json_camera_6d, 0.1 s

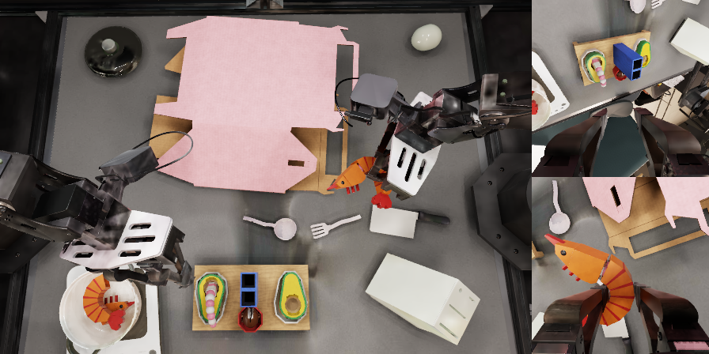R 169 -15 596, -30 28 91, 41 -83 39, 24. L -116 126 480, 46 54 71, 87 -13 -47, 29. Camera 698, -1 -24 -97
{"right": {"position": [0.169, -0.015, 0.596], "rotation": [-0.861, -0.491, -0.134, 0.411, -0.825, 0.388], "gripper": 0.024}, "left": {"position": [-0.116, 0.126, 0.480], "rotation": [0.165, -0.834, 0.526, 0.872, -0.125, -0.473], "gripper": 0.029}}

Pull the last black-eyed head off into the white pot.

{"right": {"position": [0.139, 0.000, 0.585], "rotation": [-0.815, -0.564, -0.134, 0.465, -0.774, 0.429], "gripper": 0.000}, "left": {"position": [-0.119, 0.107, 0.480], "rotation": [0.194, -0.843, 0.502, 0.822, -0.139, -0.552], "gripper": 0.030}}
